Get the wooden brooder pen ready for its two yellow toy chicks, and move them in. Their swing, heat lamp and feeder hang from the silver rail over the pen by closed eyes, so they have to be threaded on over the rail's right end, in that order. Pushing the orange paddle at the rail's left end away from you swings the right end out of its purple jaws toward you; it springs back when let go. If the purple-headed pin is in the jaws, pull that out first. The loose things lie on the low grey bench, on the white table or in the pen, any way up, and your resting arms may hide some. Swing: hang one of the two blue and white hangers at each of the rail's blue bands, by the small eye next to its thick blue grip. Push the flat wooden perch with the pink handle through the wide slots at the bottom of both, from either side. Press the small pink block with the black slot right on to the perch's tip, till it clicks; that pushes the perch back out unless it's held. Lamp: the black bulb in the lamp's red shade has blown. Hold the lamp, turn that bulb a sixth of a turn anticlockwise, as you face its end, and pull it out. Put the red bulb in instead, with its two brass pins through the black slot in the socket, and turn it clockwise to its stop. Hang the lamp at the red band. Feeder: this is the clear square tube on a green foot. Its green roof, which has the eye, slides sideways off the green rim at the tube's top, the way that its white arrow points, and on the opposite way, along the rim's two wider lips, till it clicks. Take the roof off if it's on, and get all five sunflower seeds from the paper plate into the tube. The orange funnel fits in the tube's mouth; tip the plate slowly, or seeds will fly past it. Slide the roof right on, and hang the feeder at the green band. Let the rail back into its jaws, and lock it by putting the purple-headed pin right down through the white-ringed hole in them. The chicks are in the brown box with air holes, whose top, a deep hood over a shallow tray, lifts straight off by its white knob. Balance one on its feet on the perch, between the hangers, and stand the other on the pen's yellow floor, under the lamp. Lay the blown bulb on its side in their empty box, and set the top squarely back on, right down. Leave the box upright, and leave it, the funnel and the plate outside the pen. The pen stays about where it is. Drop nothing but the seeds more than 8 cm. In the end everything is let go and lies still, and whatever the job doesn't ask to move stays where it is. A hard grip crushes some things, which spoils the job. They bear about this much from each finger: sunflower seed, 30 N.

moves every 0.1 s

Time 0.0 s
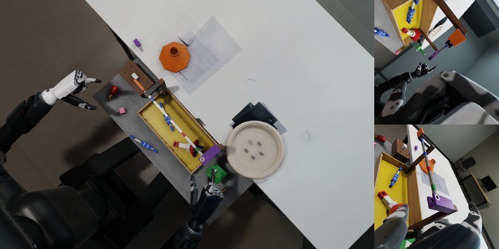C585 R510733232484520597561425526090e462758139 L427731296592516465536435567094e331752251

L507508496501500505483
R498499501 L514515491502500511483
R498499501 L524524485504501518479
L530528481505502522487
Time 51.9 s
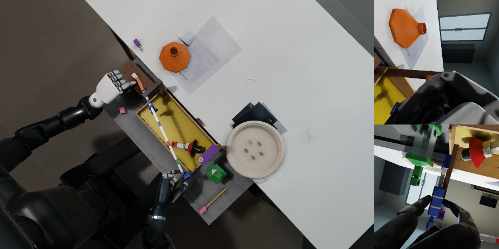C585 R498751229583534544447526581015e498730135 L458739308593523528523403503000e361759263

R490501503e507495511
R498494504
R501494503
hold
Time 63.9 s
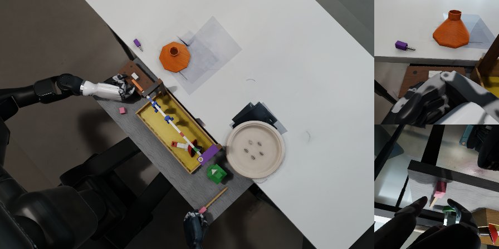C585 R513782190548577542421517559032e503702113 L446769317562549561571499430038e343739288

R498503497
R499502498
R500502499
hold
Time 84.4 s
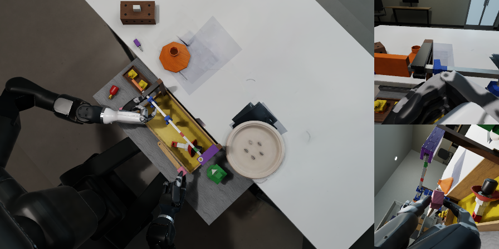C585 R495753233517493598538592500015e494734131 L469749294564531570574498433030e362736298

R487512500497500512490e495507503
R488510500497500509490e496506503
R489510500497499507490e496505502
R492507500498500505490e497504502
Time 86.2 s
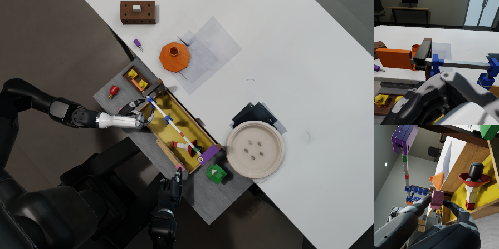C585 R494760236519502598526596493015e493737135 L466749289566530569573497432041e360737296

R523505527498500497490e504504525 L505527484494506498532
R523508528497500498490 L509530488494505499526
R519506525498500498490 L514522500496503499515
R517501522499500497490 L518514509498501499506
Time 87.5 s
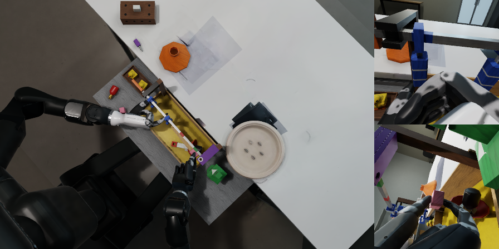C585 R506764248520506598529595488015e496737148 L474760290570533563569490428068e365743291

hold
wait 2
R496500502498502500490 L502502497
R491499504497503500490 L504504494501500501500
R489497506 L503503495
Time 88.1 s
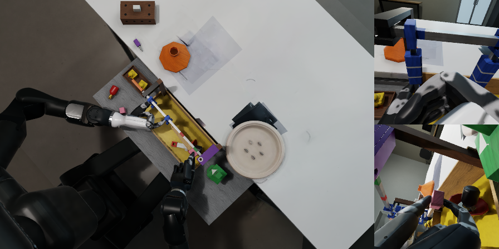C585 R504764249522509597528595485015e495737150 L475761288571533562568491427068e366743291

R490497507500501499490 L501502499
R493500505
R492501505501502499490
R493500505501503499490 Le498504495
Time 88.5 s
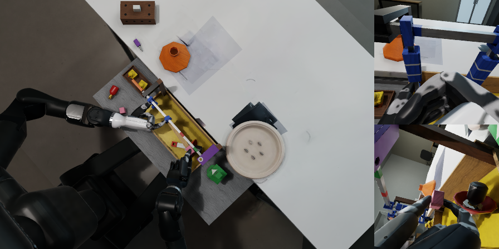C585 R502764251525508597530594485015e494739153 L475761288571533563568491427069e366744290

R492501505501503499490 Le498504494
R492502507
R492504509501500500490
R492504510e488511509
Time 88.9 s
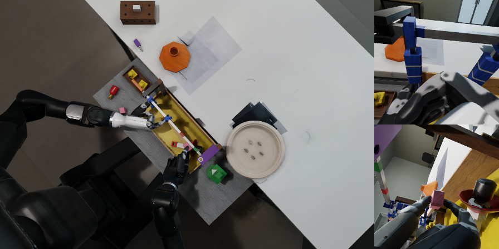C585 R500763254526505596531594487015e492741156 L475761289570533563569491428069e366745289

R492505510501500501490e486512508
R493505506
R495504501
R499502499
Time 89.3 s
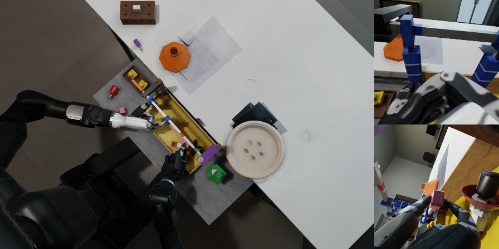C585 R497765256526505597530595488015e489743158 L475761288570533563569491428069e366745289

hold
hold
R501501499
R501501499
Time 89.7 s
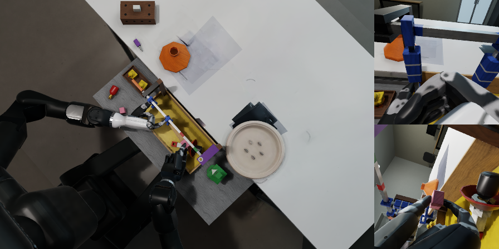C585 R497765256526505597530595488015e489744158 L475761288570533563569491428069e366745289

hold
R498502505499499503490
R495502512499497505490
R492504516501495506490
R491504517503494506490
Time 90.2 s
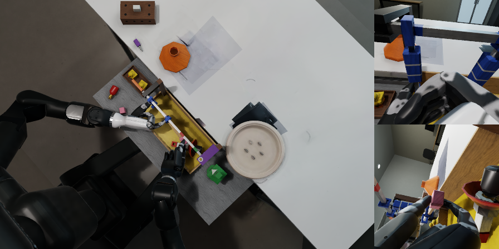C585 R496766260521505598525596489015e489743161 L475761288570533563569491428069e366745289

R491504516503495505490
R491504515502497504490
R493503510501498503490
R495502505
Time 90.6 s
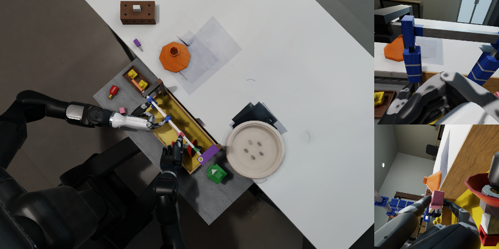C585 R494767265518504598521597493015e488744163 L475761288570533563569491428069e366745289

R498500501
hold
hold
R497501502
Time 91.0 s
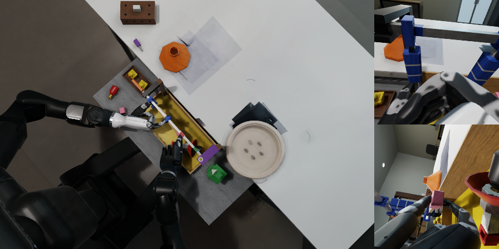C585 R493767265518504598521598493015e488744163 L475761288570533563569491428069e366745289

R495502505500499499490
R493503506
R492502507
R494502507
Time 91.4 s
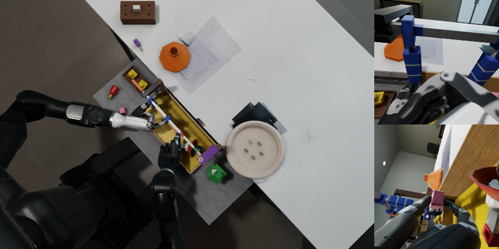C585 R491767267516503599521597494015e487744165 L475761288570533563569491428069e366745289

R494502507
R494501506
R492502506
R491502508
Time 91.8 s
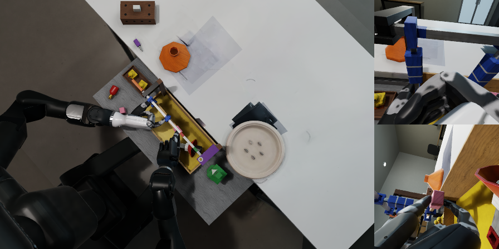C585 R491767269518502598522597494015e486744168 L475761290570533564570492429069e366745289

R489502509 L500501498
R487503509 L500501496
R484503511 L501501496
R484503509 L501501495
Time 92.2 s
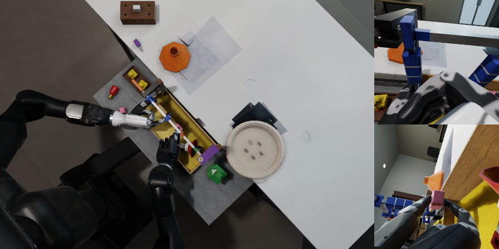C585 R491766271520502598523597493015e485745170 L475761291569532565570493429069e366745289

R483504506498497501490 L501502494
R483504505498497501490 L501502493
R483504504499496502490 L501502493
R483503504500496502490 L501502493
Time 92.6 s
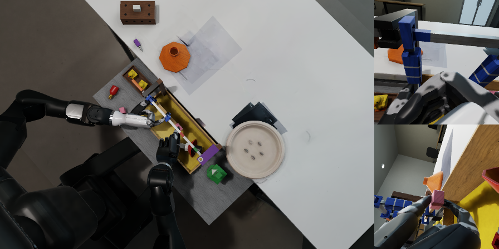C585 R491766272521503598524597492015e485744170 L475761291569532565570493429069e366745289

R483503504499496502490 L501502493
R483503505499496502490 L501502493
R483503505500496502490 L501502494
R483504504499496502490 L501502493
R483504504499496502490 L501502493
R483503505500496502490 L501502494
R483503505500496502490 L501502493
R483503504499496502490 L501502493
R487503500499497502490 L501502493
R490502496499497503490 L501502494
R493503493498498503490 L501502494
R496502492498498502490 L501501495
R498501493498499501490
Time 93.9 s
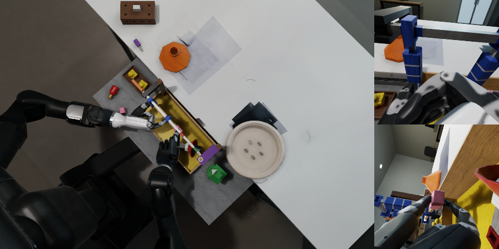C585 R491767269520505598522597490015e486744169 L475761288571532563568492428069e366745289

R500501492
R504500492498501500490 L499499505
R507500490 L499499506
R506500493 L499499506
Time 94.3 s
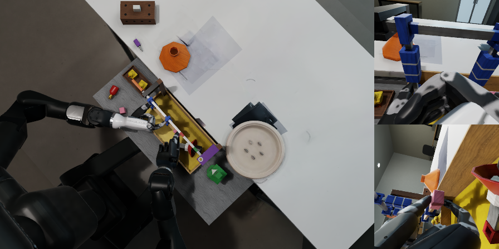C585 R491767267519507598521597489015e487744167 L476761287571533563568492427069e366745289

R504501496 L499499504
R502501498 L500498503
R502501498 L500499502
R502501498
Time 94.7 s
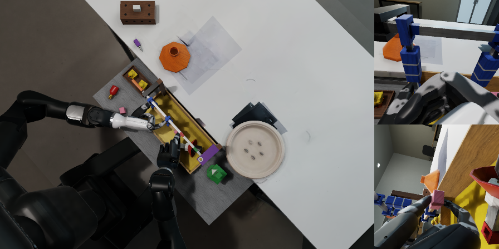C585 R491767267520507598522597489015e487744167 L476761288571533563568492427069e366745289

R501501498
R501501498
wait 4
R499501503
R498502506
R497502507
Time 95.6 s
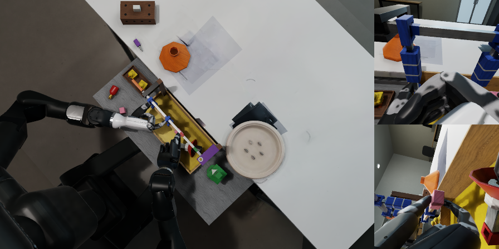C585 R492767267520507598521597489015e487744167 L476761288571533563568492427069e366745289

R495502507
R494502507
R494502507
R495502505
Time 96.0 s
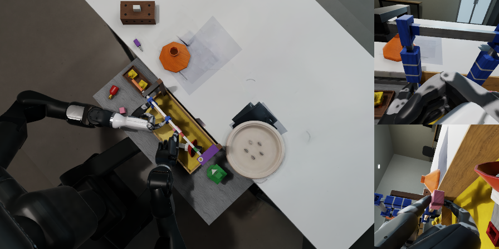C585 R490767269520507598521597489015e486744169 L476761288571533563568492427069e366745289

R497502503
R498502501
R498502501
R498502501
R498502501
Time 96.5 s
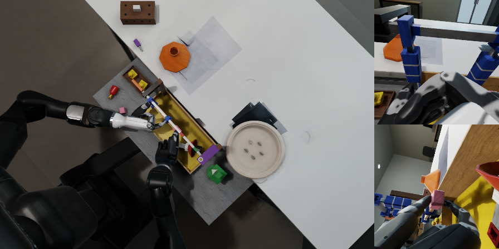C585 R490767270520507598521597489015e486744170 L476761288570533563569492428069e366745289

R498502501
R498502500
R499502500
R499502500
R499502500
R499502500
R499502499
hold
R499502499
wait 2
R497502501
R495502502
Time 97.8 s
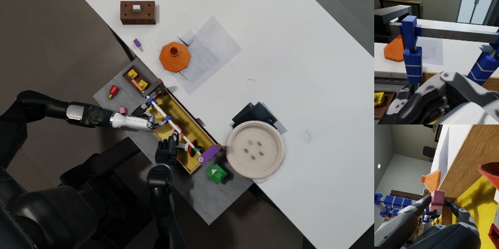C585 R490767270521506598522597489015e485744170 L475761288570532563569492428069e366745289

R493502504
R492502505
R491502507
R489503507
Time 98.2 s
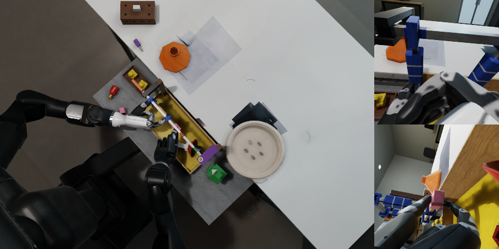C585 R490767272522505597523597490015e485745172 L475761290570532564570492429069e366745289

R489503505 L501501497
R490503503498499502490 L501501496
R491503502498498502490 L501501496
R493503501 L500501498
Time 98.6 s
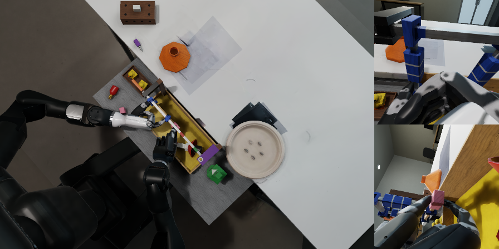C585 R488767273522506597522597489015e484745173 L475761289570532564569492428069e366745289

R493503501
R493503501
R493503501
R494503501
R494503501
R493503501
R493503500
R494503500
R494503500
R495503497498499501490 L502500499
R496503494498500501490 L503499500
R495502497 L503499500
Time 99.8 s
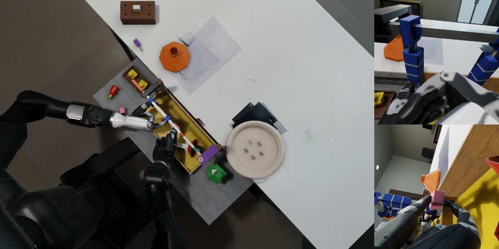C585 R488767272522507597522597488015e484745173 L476761288570533563569492428069e366745289

R493500500 L502500501
R493501502 L502501502
R493502503 L502501502
R493502503 L502500501
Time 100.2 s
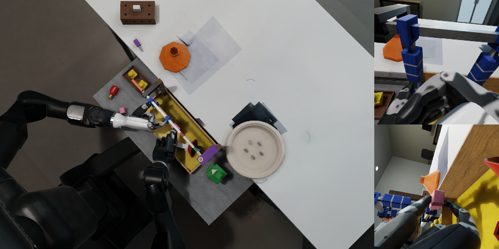C585 R489767272524507597522597487015e484744173 L476761288570533563569492428069e367745289

R493502502
R492502502
R492502502
R492502502
R492502502
R492502502
R492502502
R492502502
R492502502
R491502502
R492502502
R492502502
R495501499500498500490
R498500496
R498500497 L493499501
R497500498 L485496501
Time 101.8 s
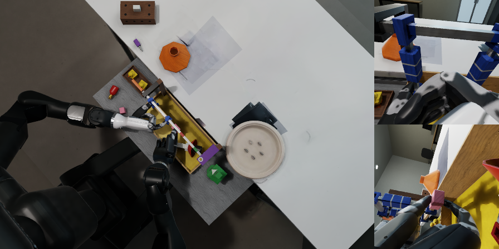C585 R489767271522507597523596487015e485744172 L476761287571533562568492427069e366745289

R497500500 L479492495
Re494505498 L476491490
Re494505498 L468500496497503508500
R502500499 L462509504494508516500
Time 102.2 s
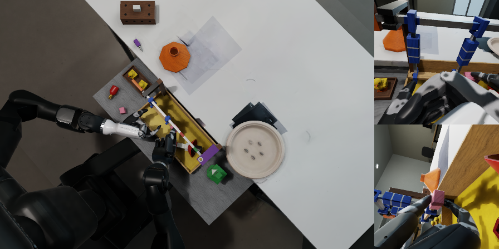C585 R488767271521507597522597488015e484745172 L466762280572542556564493423069e359742290

R502500499 L461512516495510519493
L463515521495511520493
L465515523495512520493
L466515525496512521494
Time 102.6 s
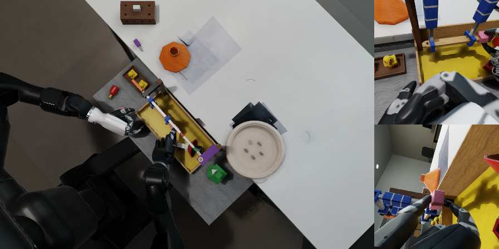C585 R488767271522507597522597488015e484745172 L451770281564569534548498412064e351728301

L465517527495512523492
L464517527494513523495
L468515527496512521493e514459525
L472514525496510519494e520464522
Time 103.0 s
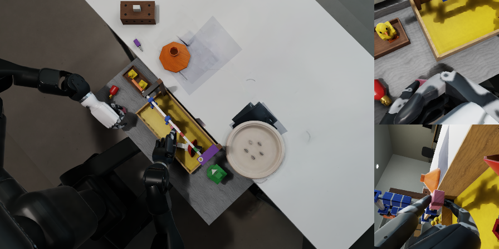C585 R488767271522507597522597488015e484745172 L436779285542590511528499404053e353715309

L482508523499507513493
L492504520501504508495
L498500513501501503500
L502497511e503491504
